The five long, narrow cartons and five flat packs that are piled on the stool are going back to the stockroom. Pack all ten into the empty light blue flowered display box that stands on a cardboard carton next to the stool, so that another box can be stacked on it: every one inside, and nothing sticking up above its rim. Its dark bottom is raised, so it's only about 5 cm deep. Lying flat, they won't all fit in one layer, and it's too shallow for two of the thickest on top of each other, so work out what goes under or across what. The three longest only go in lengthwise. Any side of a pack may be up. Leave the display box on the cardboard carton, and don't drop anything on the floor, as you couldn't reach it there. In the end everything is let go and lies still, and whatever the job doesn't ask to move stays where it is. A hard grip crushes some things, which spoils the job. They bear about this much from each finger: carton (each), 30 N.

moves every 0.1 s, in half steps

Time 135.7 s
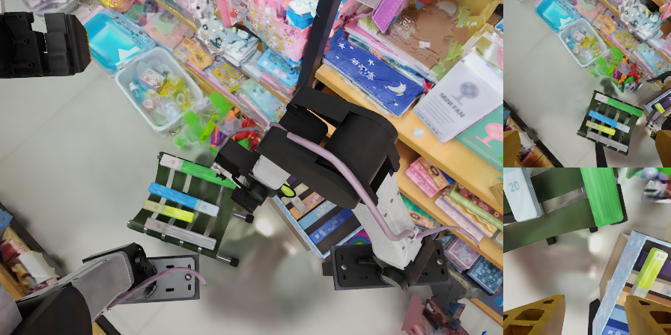C574 R494716300484598507556503583040 L431599320495586552600502506093

R401476500509488505500
R405484496508488503500
R412494490505490502500
R418502490504490500500
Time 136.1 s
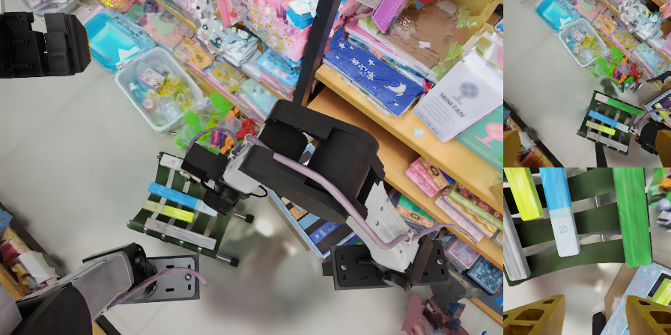C574 R479713298481598507549503587040 L431599320495586552600502506093

R416504491506490499500
R413504490506488499500
R412502490507488501500
R412504490505488502500
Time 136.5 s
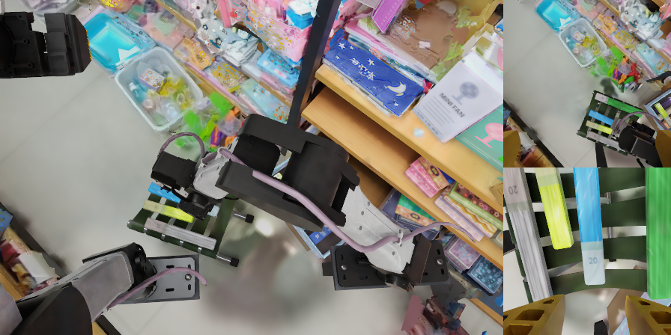C574 R465713295481598505542503591040 L431599320495586552600502506093

R414506491505486502500
R418510490504486500500
R422512488504486500500
R428514487505486502500
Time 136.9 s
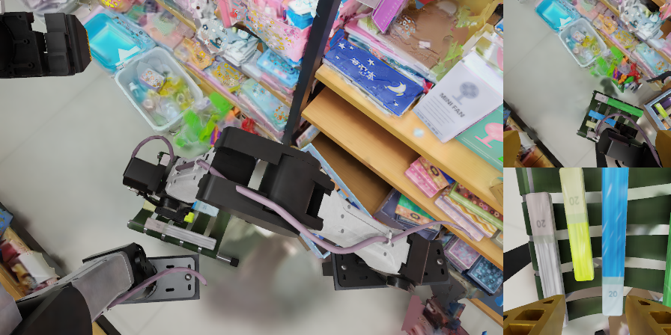C574 R453715293481598504536503593040 L431599320495586552600502506093

R435516488505486502500
R447520490504488500500
R455524492504488500500
R466528494504490500500
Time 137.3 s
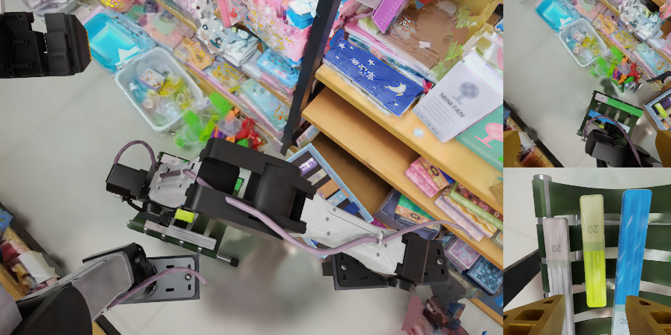C574 R445718291480598504531503595040 L431599320495586552600502506093

R478528495504490500500
R485522496504492500500
R488512499504494500500
R487504500505494502500
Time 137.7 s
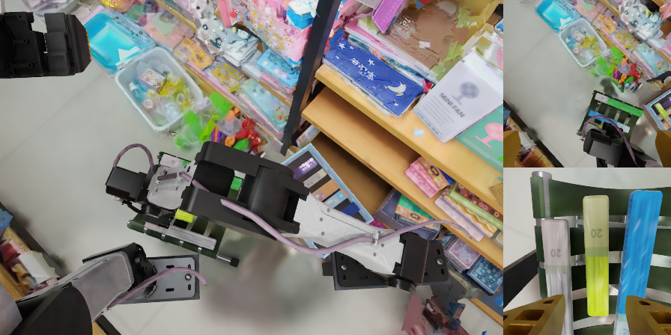C574 R444721291481598503530502595040 L431599320495586552600502506093

R487502500504496503500
R487502500504496503500
R487502500504496503500
R488502499
R493510499
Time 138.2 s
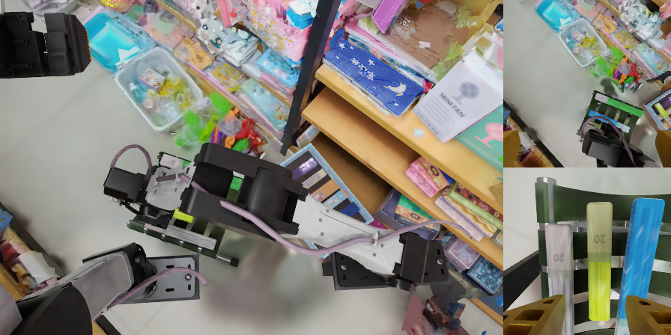C574 R443721291480598504528502596040 L431599320495586552600502506093

R498516501503498501500
R501516502
R504516503
R504516503
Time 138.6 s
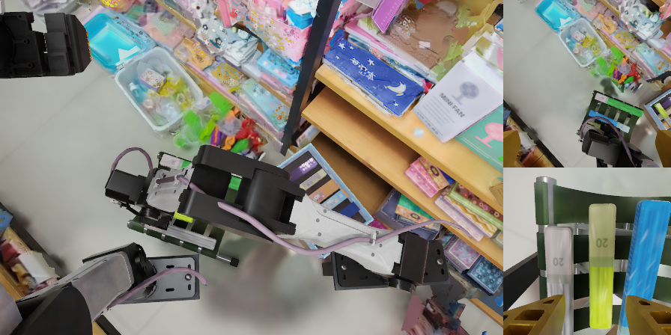C574 R442723290479598504527502596040 L431599320495586552600502506093

R502516504
R502514504
R500508504
R498502505
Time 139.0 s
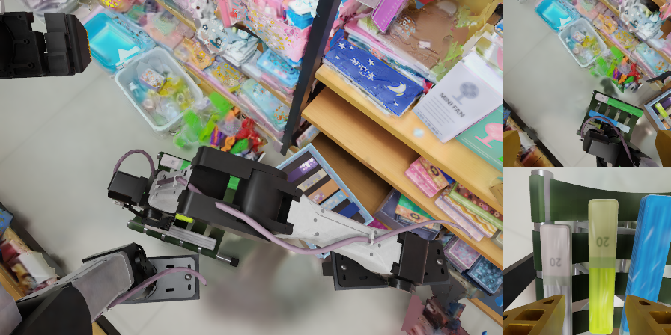C574 R443725290480598504527502596040 L431599320495586552600502506093

R497500504
R498500505
R500500504
hold
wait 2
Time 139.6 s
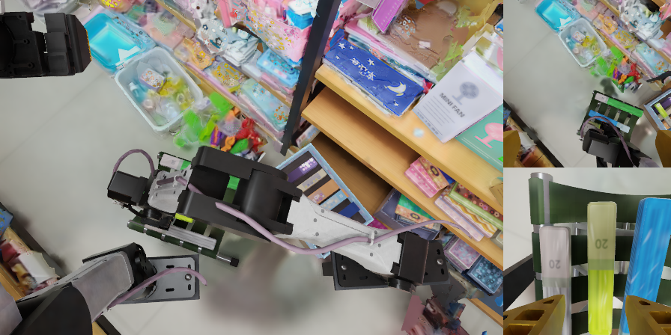C574 R443725291479598504527502596040 L431599320495586552600502506093

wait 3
R501488502
R501476502
R500466504
R499458507
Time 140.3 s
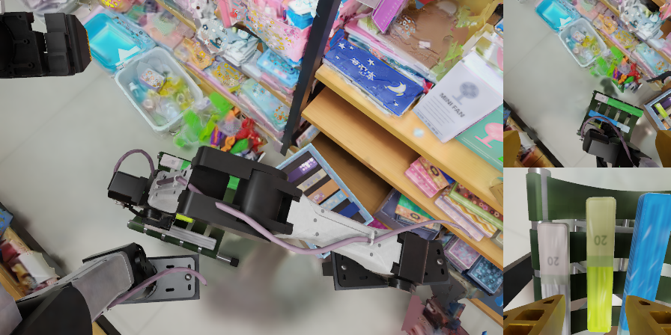C574 R444725290481598504527501596040 L431599320495586552600502506093

R494464511
R489470514
R486476513
R485482511
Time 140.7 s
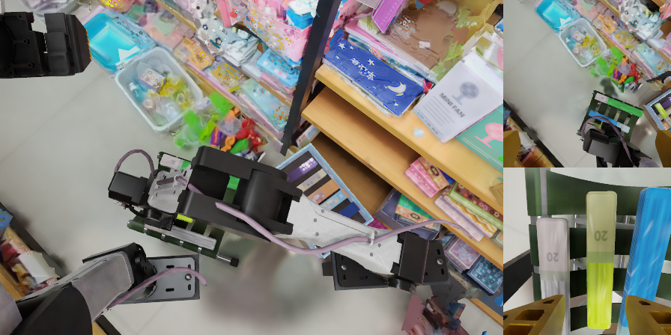C574 R444725290482598504527501596040 L431599320495586552600502506093

R485482511
R489486510
R493494508
R494498507
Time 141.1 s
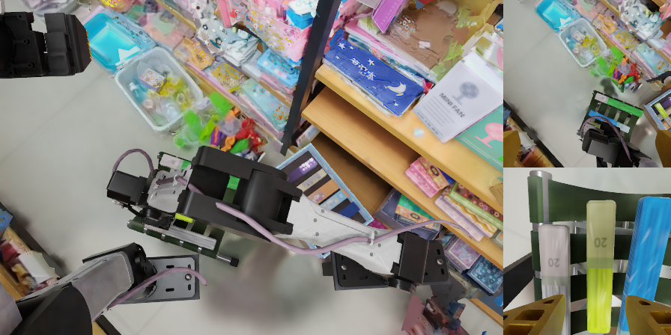C574 R443725291480598504526501596040 L431599320495586552600502506093

R497502508
R499502507
R501502506
R501500506
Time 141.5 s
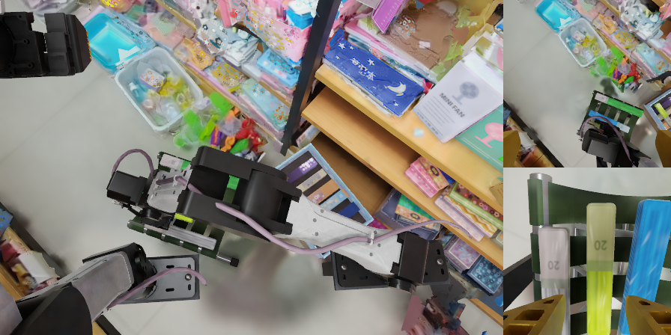C574 R442725291479598505526501596040 L431599320495586552600502506093

R500498504
R500500504
hold
hold
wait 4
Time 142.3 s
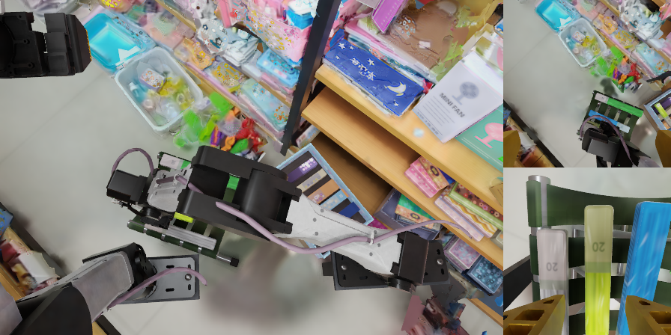C574 R442725291479598505526501596040 L431599320495586552600502506093

hold
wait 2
R500514500
R501528502
R502536504
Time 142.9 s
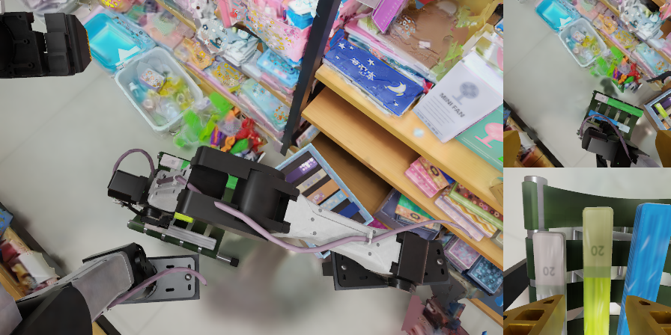C574 R442728292479598505527501596040 L431599320495586552600502506093

R504536503
R502520504
R497512504
R495510503
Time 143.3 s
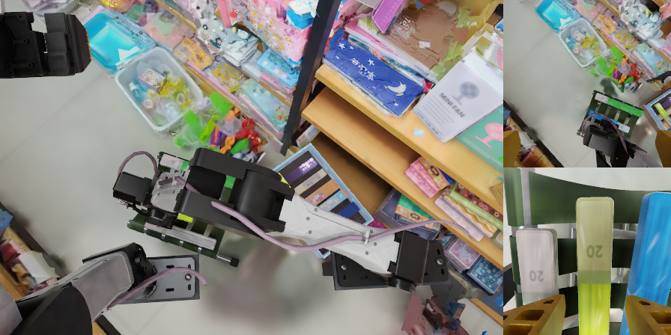C574 R443732292480598505527501596040 L431599320495586552600502506093

R496512502
R500516500
R500516500
R498510501
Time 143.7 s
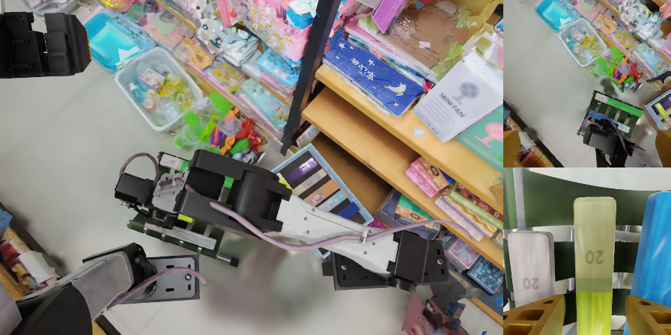C574 R443735292480598505527501596040 L431599320495586552600502506093

R498508501
R496508502
R496506500
hold
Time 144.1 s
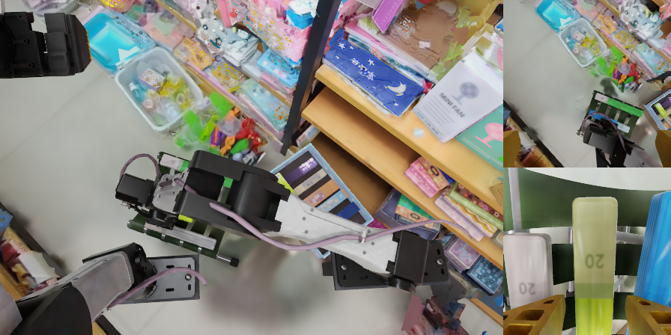C574 R443736292480598505527501596040 L431599320495586552600502506093

hold
hold
R498500501500500500495
R500500500500500500495
R500500500500500500493
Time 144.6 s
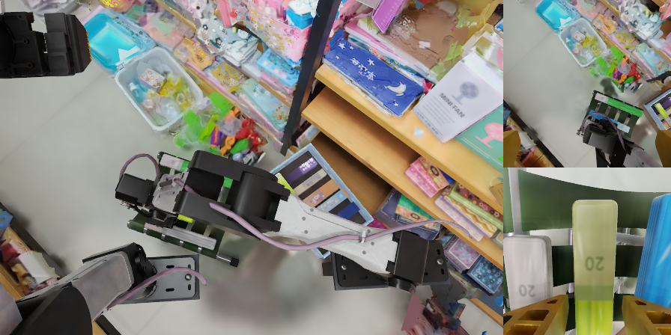C574 R442736292479598505527501596034 L431599320495586552600502506093

R502500499499500498493
R502500499500500500493
R502500499500500500493
R504500498499500498493
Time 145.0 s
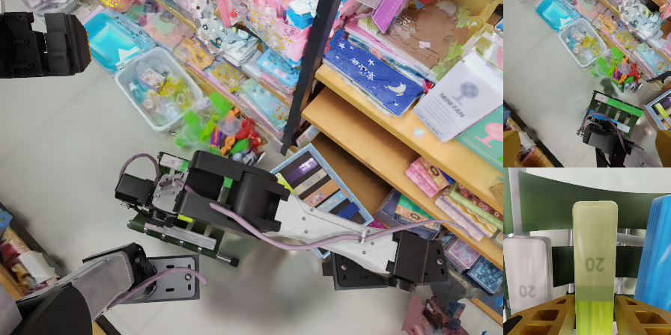C574 R442736292479598505527501596025 L431599320495586552600502506093

R502500499499500498493
R502500499499500498495
R502500499500500500495
R486466504502500504506
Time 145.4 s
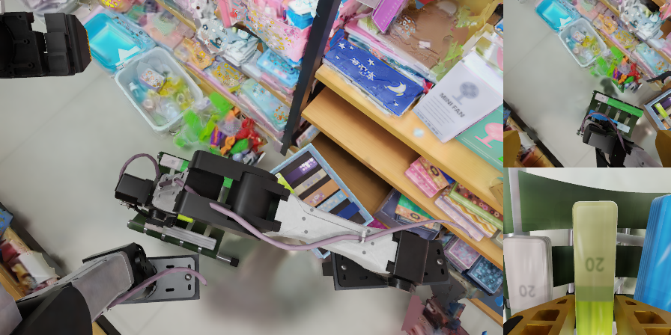C574 R442736292479598505527501596025 L431599320495586552600502506093

R473432508504500509500
R480414509504500509500
R485396511503500512500
R510394517502504510500
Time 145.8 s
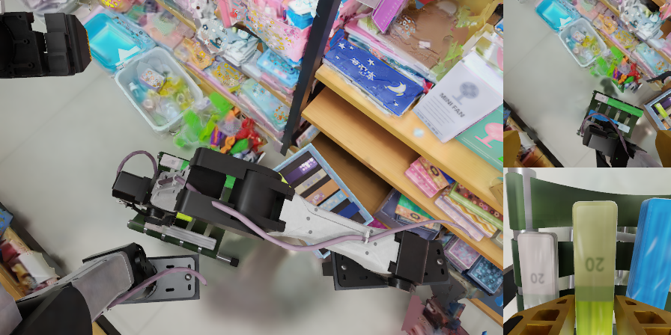C574 R443730293479598505527501596025 L431599320495586552600502506093

R535406523503510507500
R559432528503514505500
R571450529503514505500
R547460520502510504500
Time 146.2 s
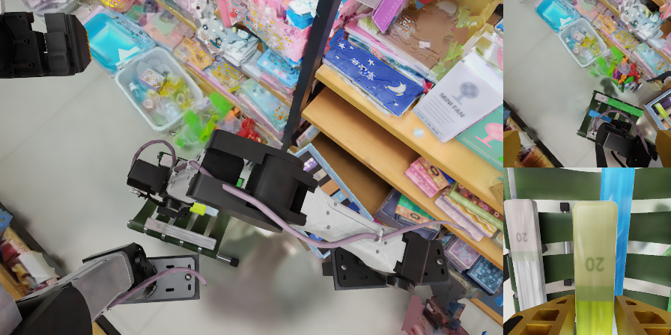C574 R453724296479598506532501595025 L431599320495586552600502506093

R548464517502510504500
R551464520503512505500
R539464517503510505500
R544468524503512505500
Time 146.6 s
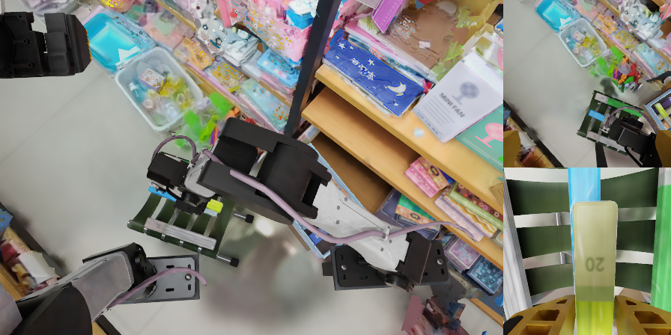C574 R463724298481598507537501593025 L431599320495586552600502506093

R552470522503512507500
R543470517503510505500
R549472519502510504500
R552474522503510505500
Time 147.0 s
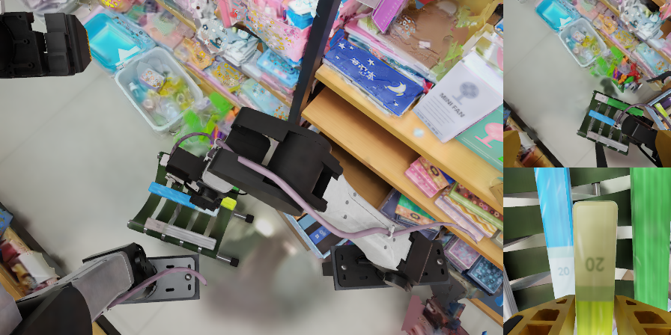C574 R472724301482598508543501590025 L431599320495586552600502506093

R542472518504508505500
R549474519504510505500
R556476520504510505500
R543474517502506504500
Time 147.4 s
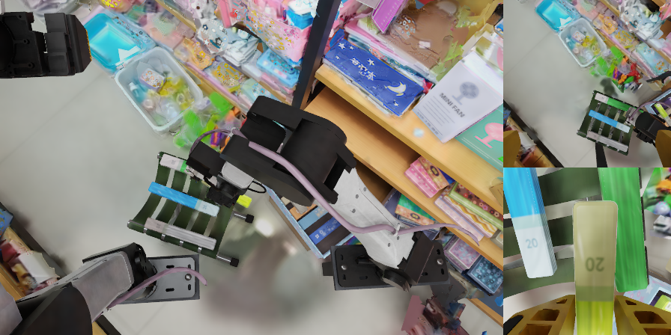C574 R482725304483598509548501587025 L431599320495586552600502506093

R549476519502508504500
R554476521504508505500
R544476515504506505500
R550478517504506503500
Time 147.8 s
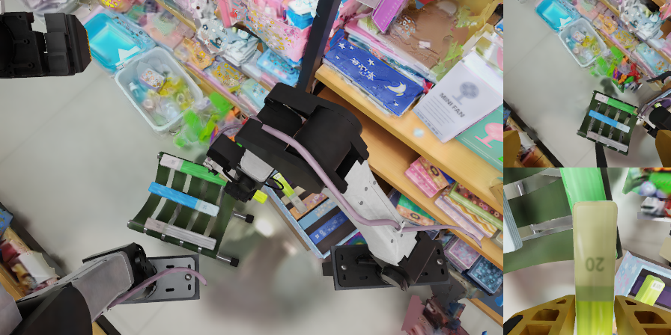C574 R492725306485598509553500585025 L431599320495586552600502506093

R555478519504506505500
R543476515504506505500
R548478517502506504500
R551476520503506505500
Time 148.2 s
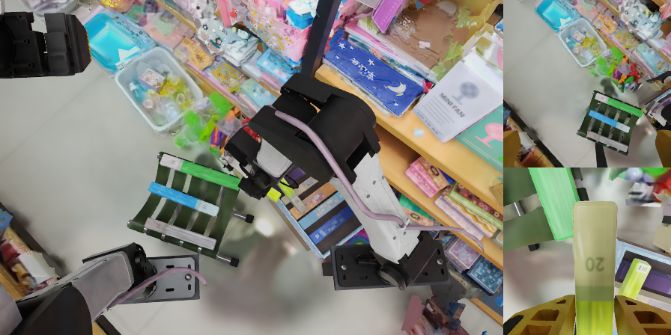C574 R501725309486598510558500582025 L431599320495586552600502506093

R567476526505510506500
R573476523504510505500
R572480522503508505500
R570480522503508505500
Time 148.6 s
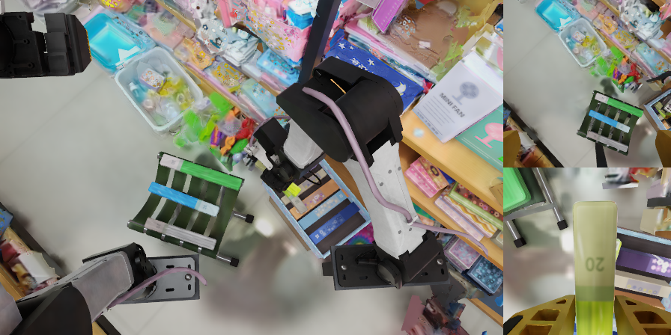C574 R515725313487598512565499576025 L431599320495586552600502506093

R568484523503508507500
R567486522505506506500
R567492522504506505500
R570500518502506504500
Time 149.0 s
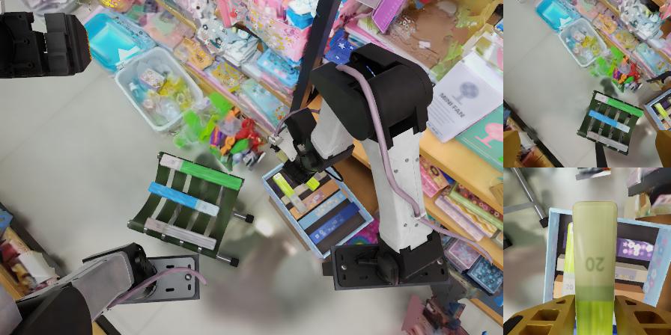C574 R528725318487598515571499570025 L431599320495586552600502506093

R569510514502506504500
R571524506499506503500
R565540492496504502500
R558546491495504503500
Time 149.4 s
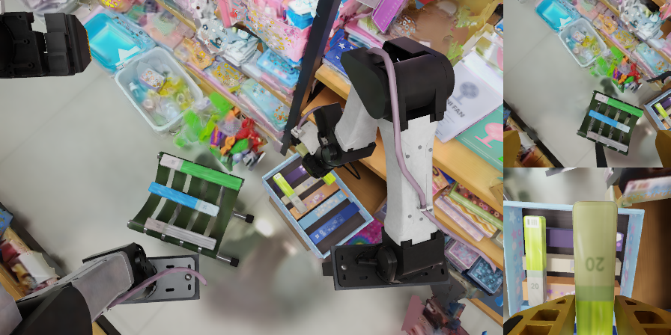C574 R540730322488598517577498564025 L431599320495586552600502506093

R539546493496502502500
R526542503499502503500
R511538508502502504500
R505536506502504504500
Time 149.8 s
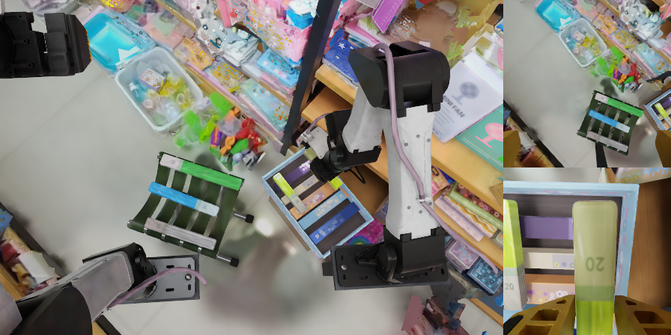C574 R546738322489598516578499562025 L431599320495586552600502506093

R499532503
R498526501502504504500
R498514501
R498506501
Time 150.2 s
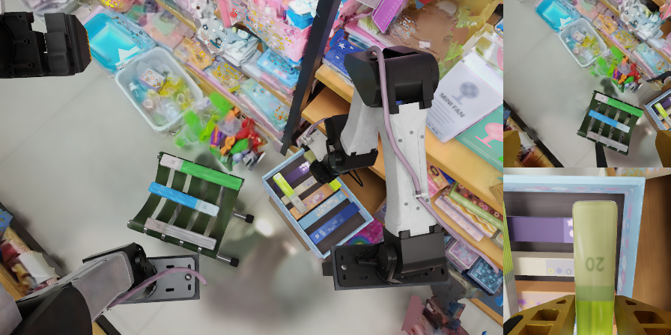C574 R546743322489598516579499562025 L431599320495586552600502506093

R496500502
R495498504
R496496502
R496496502
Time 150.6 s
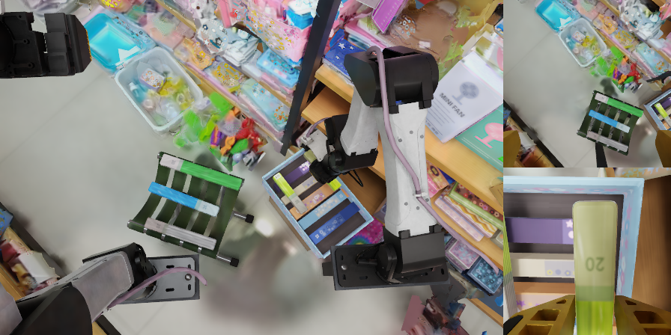C574 R546743323489598517579498561025 L431599320495586552600502506093

R496496500
R497504499
R499510498
R500514496
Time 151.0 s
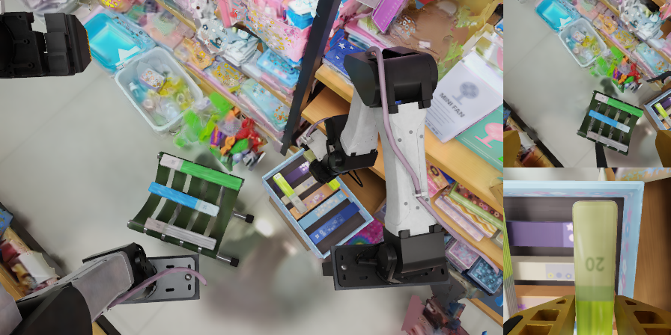C574 R546744323488598517579499561025 L431599320495586552600502506093

R501516497
R498516501
R500514504
R499514503
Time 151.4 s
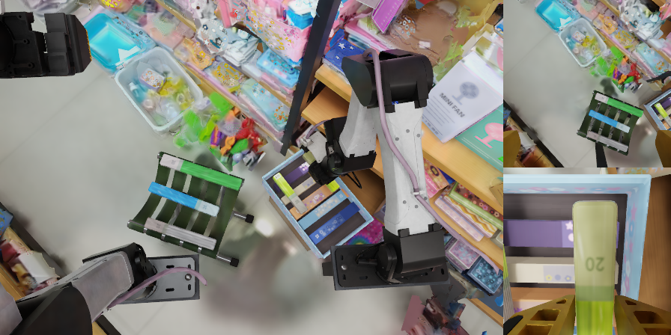C574 R546746322488598517580499561025 L431599320495586552600502506093

R500510500
R500506500
hold
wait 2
R496510502498502501500
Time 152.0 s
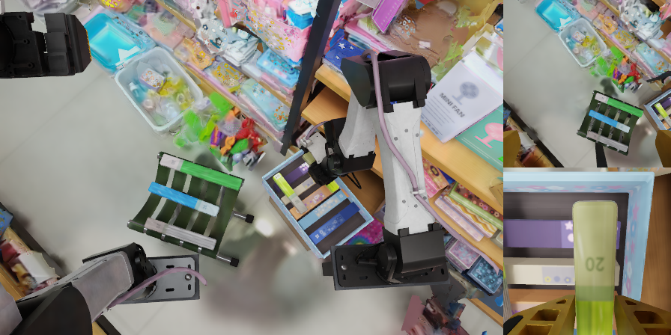C574 R546747322488598517580499561025 L431599320495586552600502506093

R492520502
R493524499
R495524494
R496516495
